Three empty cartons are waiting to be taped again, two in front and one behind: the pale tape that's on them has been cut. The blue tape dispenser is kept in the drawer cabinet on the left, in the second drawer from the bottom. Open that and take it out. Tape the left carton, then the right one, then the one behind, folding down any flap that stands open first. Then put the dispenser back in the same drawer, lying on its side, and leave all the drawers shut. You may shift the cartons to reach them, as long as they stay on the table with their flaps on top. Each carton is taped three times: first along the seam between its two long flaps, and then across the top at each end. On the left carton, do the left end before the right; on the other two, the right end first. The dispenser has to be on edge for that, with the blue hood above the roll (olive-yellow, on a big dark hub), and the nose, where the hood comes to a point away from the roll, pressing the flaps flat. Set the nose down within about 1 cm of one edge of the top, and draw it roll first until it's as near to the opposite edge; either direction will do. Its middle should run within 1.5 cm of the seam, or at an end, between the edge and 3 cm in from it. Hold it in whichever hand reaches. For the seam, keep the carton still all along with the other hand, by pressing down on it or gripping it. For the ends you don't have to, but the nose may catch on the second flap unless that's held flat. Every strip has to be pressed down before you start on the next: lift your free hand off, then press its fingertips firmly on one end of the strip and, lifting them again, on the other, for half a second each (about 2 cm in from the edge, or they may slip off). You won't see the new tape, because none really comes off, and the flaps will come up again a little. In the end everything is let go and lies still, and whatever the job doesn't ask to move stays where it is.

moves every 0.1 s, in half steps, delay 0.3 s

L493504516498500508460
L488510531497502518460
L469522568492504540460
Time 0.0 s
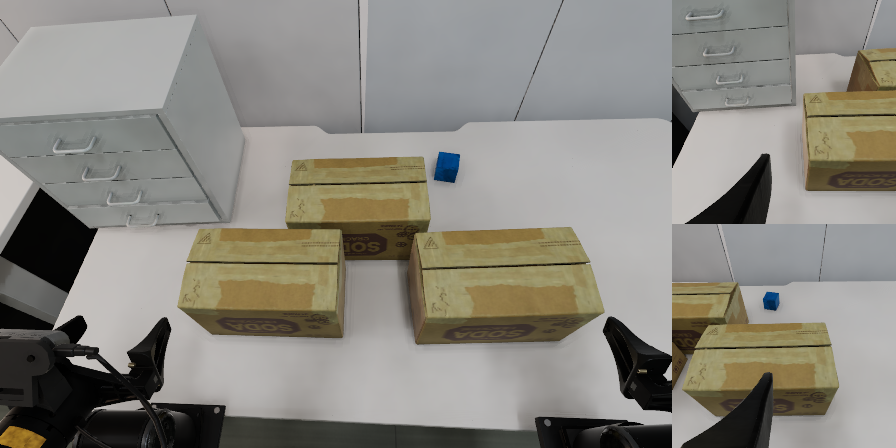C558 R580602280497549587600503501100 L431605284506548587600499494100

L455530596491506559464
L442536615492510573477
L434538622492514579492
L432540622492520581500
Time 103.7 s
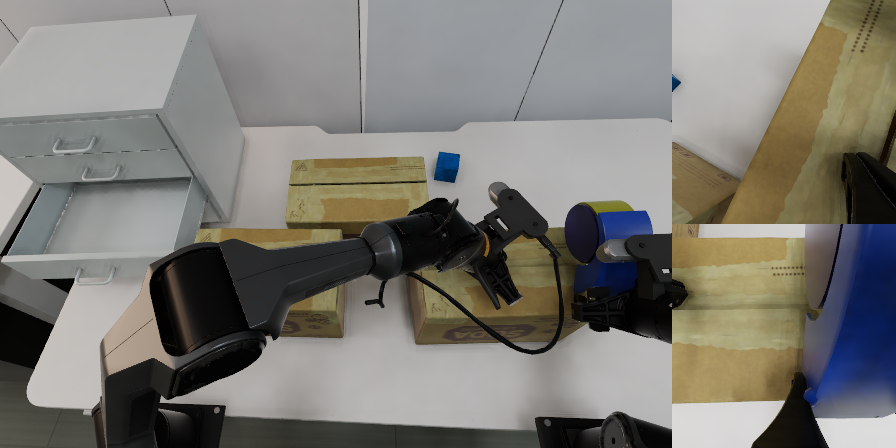C558 R588634298500587549600500500058 L554637316551582524543500410000

R499500554 L502518504
R501500556 L502516502
R501502556 L500516502
R501504556 L498516500
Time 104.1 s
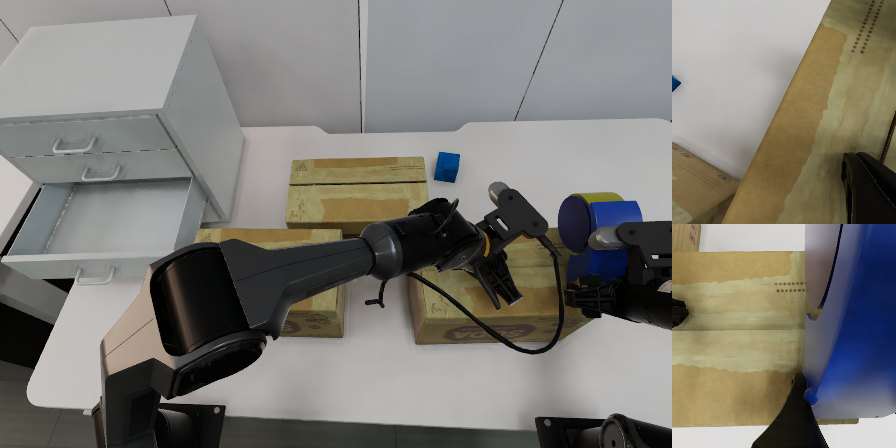C558 R587635305499588548600501500058 L555637316552582524543500410000

R501502556 L496514500
R501502554 L496514498
R501502552500500500490 L496514498
R501502552 L496512498
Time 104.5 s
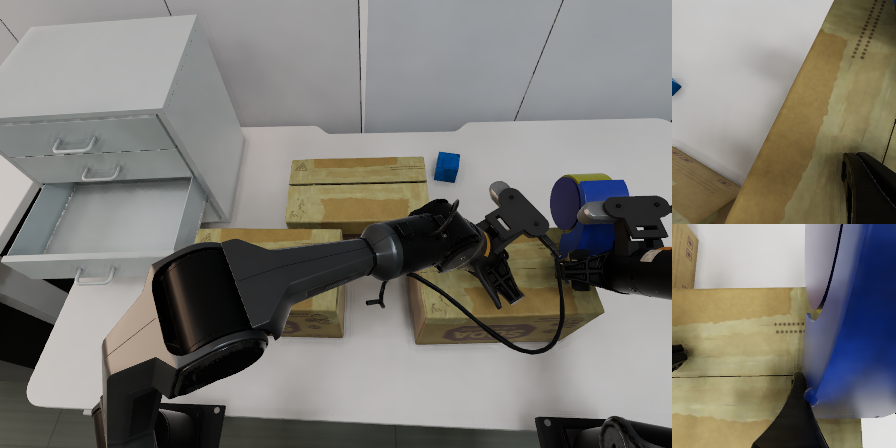C558 R587635314499588547600502499058 L555637316553581525543500410000

R500502548 L496512498
R500504542 L496512498
R500504538 L496510498
R500502538 L496510498
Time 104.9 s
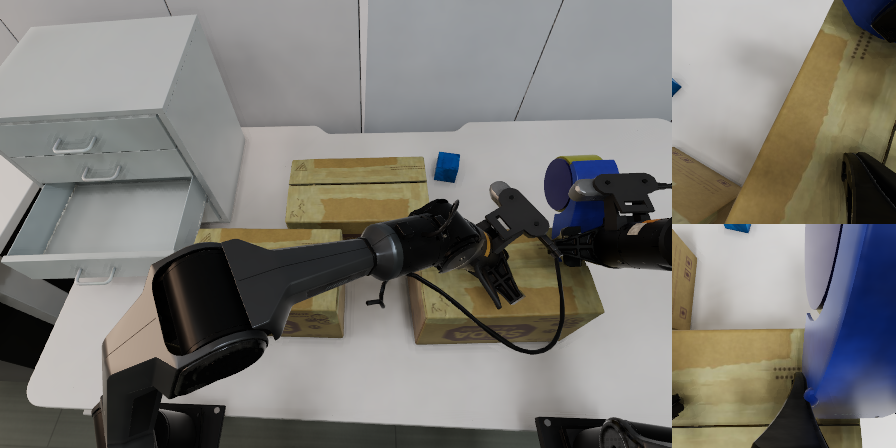C558 R587635322499588548600502499058 L555637316553581525543500410000

R500504536 L496510498
R500502536 L496510498
R500504536 L496510498
R500502536 L496510498
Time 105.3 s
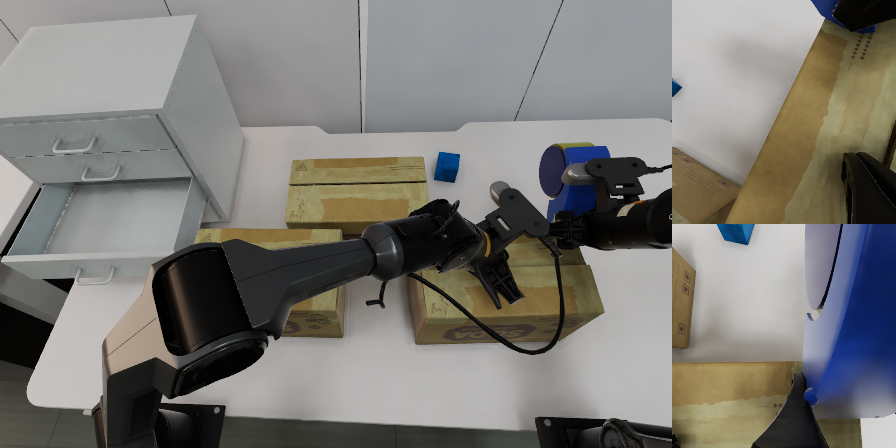C558 R587635328499588547600502499058 L555637316553581525543500409000

R500504530 L496510498
R499502524 L496510498
R501500514 L496510498
R500498508 L496510498
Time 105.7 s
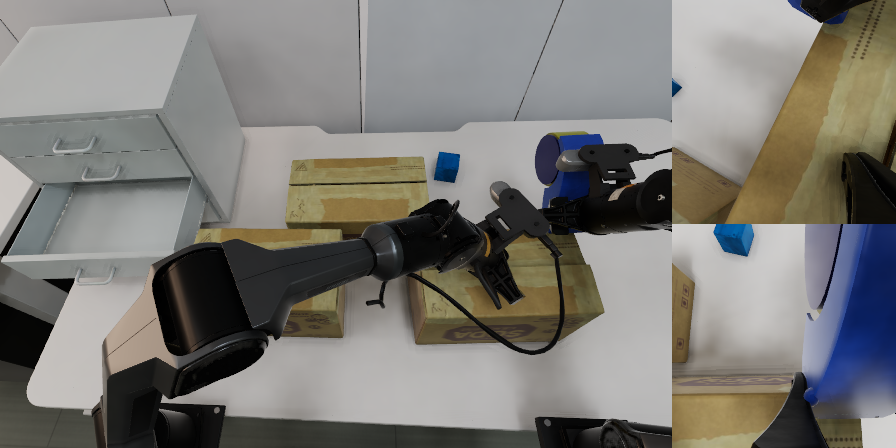C558 R587635335499588547600502499058 L555637316553581525542500409000

R500486502 L498502498
R500476498 L498496500
R498476494 L500484500500500500500
R498480494 L500476500
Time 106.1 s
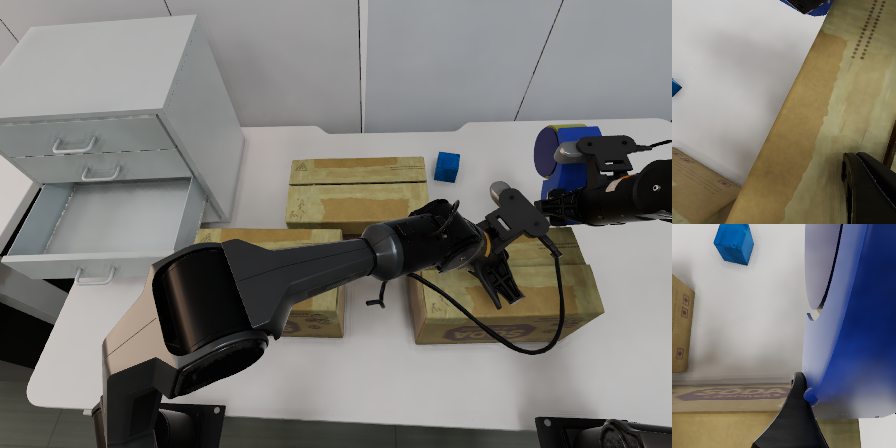C558 R587634337499588548600501499058 L555637316553581525542500409000

R498486494 L500470500
R500490494 L502466500
R500490494 L502460500502500496500
R500492496 L502456500
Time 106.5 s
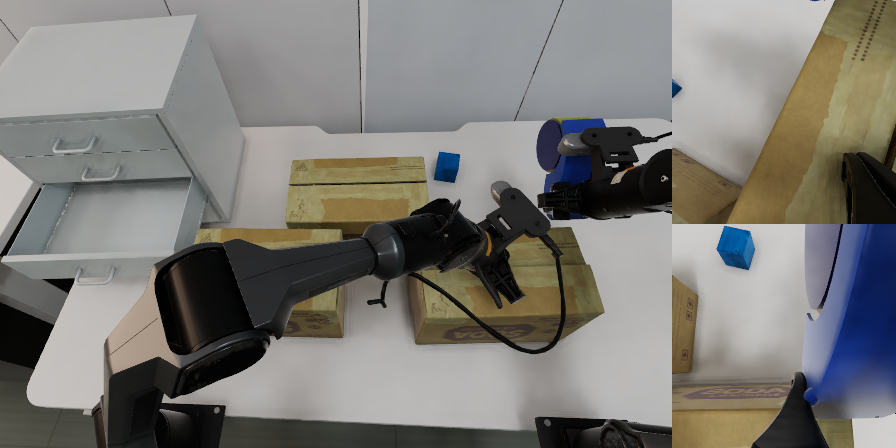C558 R587631337499588548600501499058 L555637317552582525542500409000

R500494496 L502452502502500494500
R500496496 L504448500502500494500
R500496494 L506446500504500492500
R500498494 L506448502504500492500
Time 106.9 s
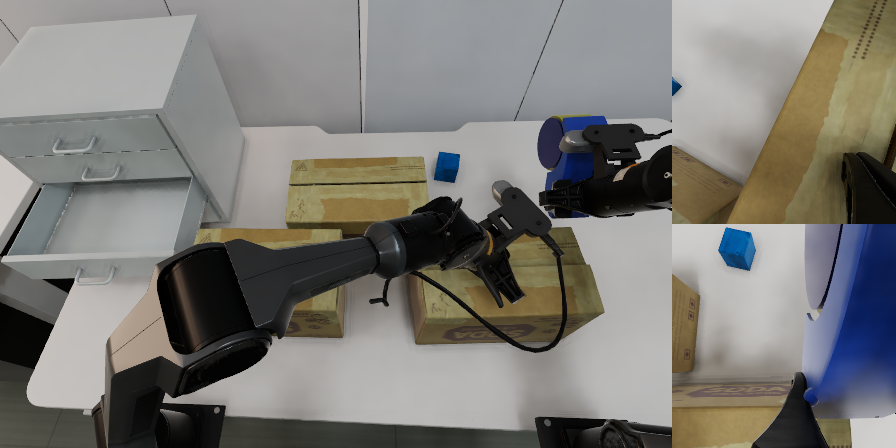C558 R587630337499588548600501499058 L555637316551582524542500409000

R500498496 L506448502503500490500
L506448502503500490500
L508448502503500490500
L508448502503500490500
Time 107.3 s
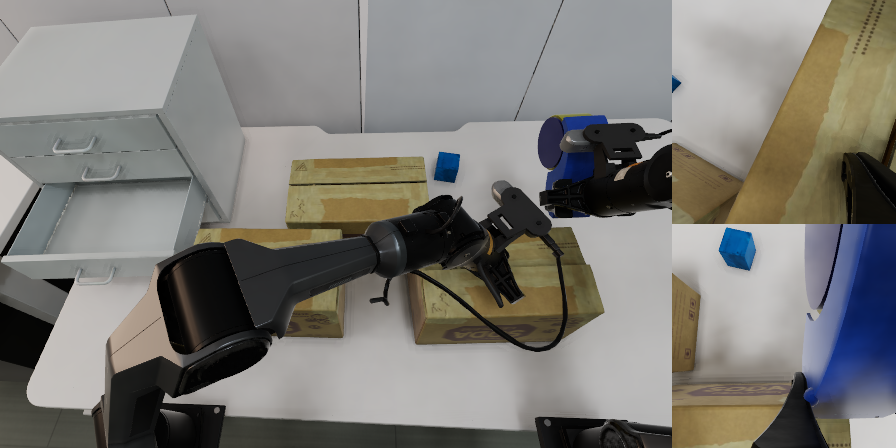C558 R587630337499588547600501499058 L555637316550583524542500409000

L508450502503500490500
L508456504503500490500
L508470504504500492500
L506484502
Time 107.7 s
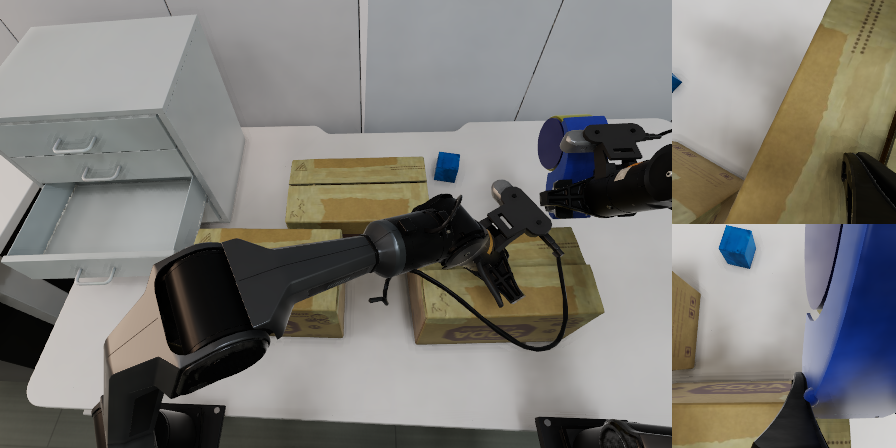C558 R587630337499588547600501499058 L554636316550583524542500409000

L504494500
L504498500
L504498500
hold
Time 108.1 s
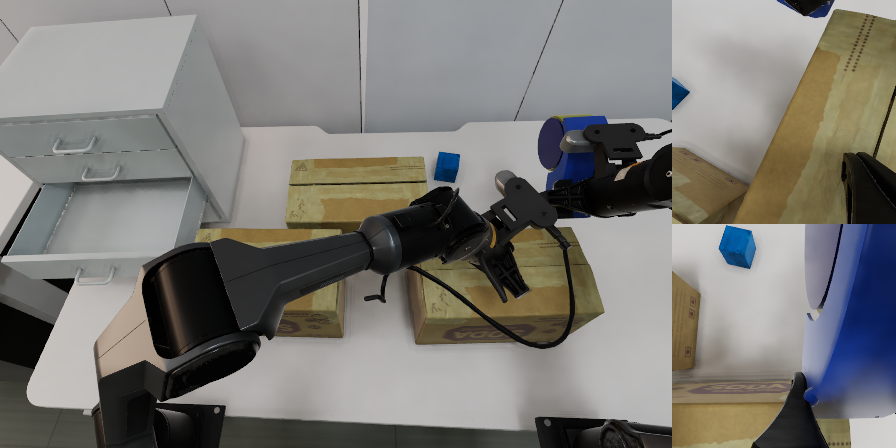C558 R587629337499588547600501499058 L555631316553581525542500409000

hold
hold
hold
hold
hold
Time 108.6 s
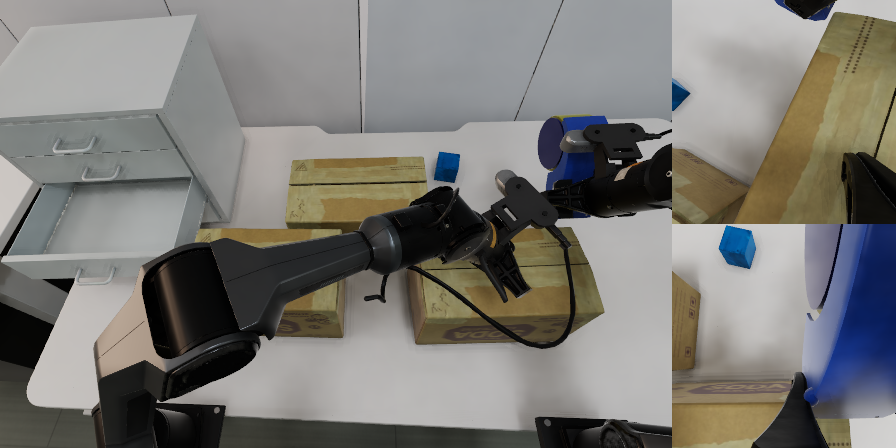C558 R587629337499588547600501499058 L555631316553581525542500409000

R513494487500504500490
R529490473500508498490
R557488435500522498490 L502500502
R581494404496534500490 L506498504
R590510373496544500490 L539492514504500494500
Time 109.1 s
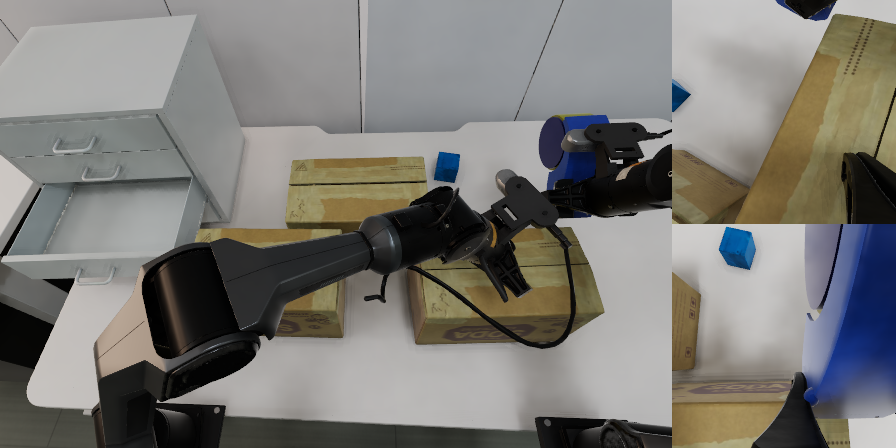C558 R589628336500588548600501498058 L556631317553581525542501409000

R589524359500550500490 L567492523505502490500
R572540348502556500490 L604498533509502482500
R562548347504558498490 L630502537511504475500
R549546355508560494490 L626516532513504473500
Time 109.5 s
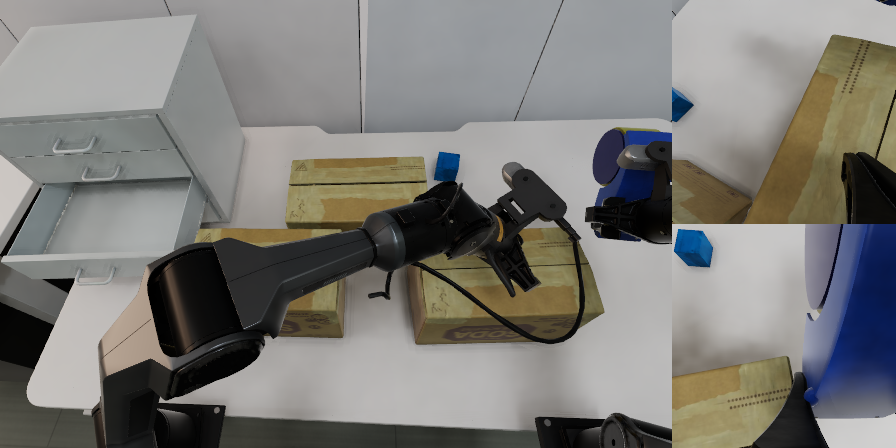C558 R603626318512587547597500475058 L562627319558577528542500409000

R543540362510562492490 L609528526511504475500
R529528398510548492490 L569548515507502484500
R518520429506534492490 L538560506504502492500
R508510468504516496490 L514562499500500500500
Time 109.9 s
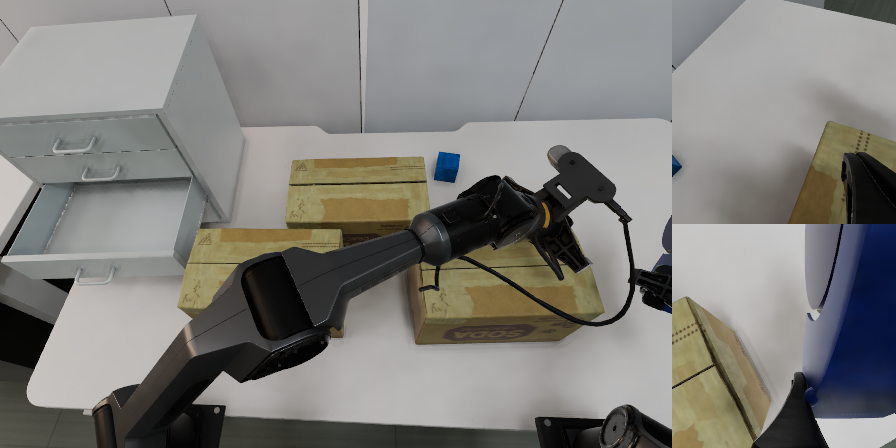C558 R612633292530586542582499443058 L582627326570564532541501409000

R505506488502508498490 L504560496496500506500
R504504498 L498550494496500508500
R500506500 L496544494496500508500
R500506500 L496532494496500506500
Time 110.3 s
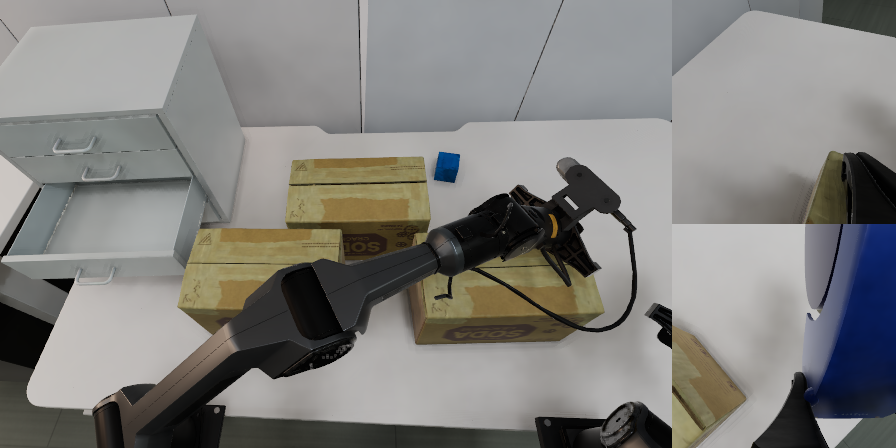C558 R615634283540583540574497432058 L587635327572561532540500408000

R500506500 L496530494498500506500
R500504500 L498528494498502506500
L498528494498502506500
L498504496498502504500
